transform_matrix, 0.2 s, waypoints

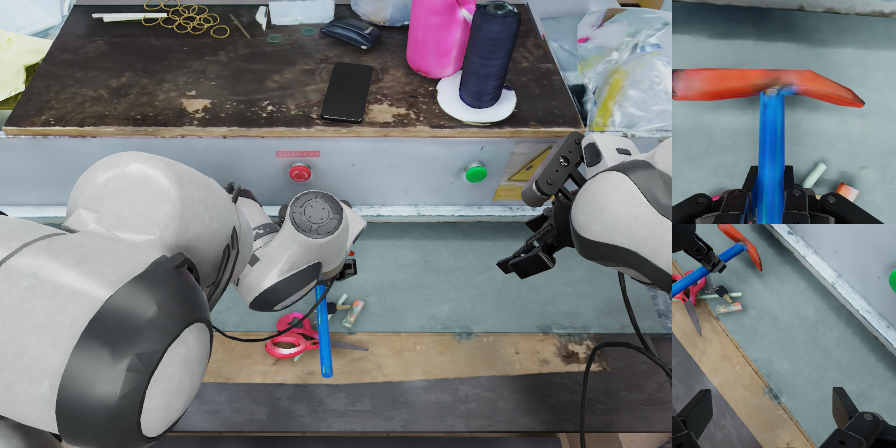R 430 -260 292, 28 36 -89, 78 -62 0, 88. L 496 40 79, 28 2 -96, 9 -100 1, 21. Camera -2 7 933, 59 0 -80, 0 -100 0
right matrix: 0.553 0.785 0.280 0.430 0.697 -0.620 0.359 -0.260 0.455 -0.003 -0.890 0.292; gripper: 0.088
left matrix: 0.955 0.089 0.284 0.496 0.088 -0.996 0.017 0.040 0.284 0.009 -0.959 0.079; gripper: 0.021

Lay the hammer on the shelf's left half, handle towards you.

right matrix: 0.554 0.784 0.280 0.430 0.697 -0.620 0.359 -0.260 0.455 -0.003 -0.891 0.292
left matrix: 0.952 0.082 0.294 0.483 0.086 -0.996 0.000 0.060 0.293 0.025 -0.956 0.157; gripper: 0.000
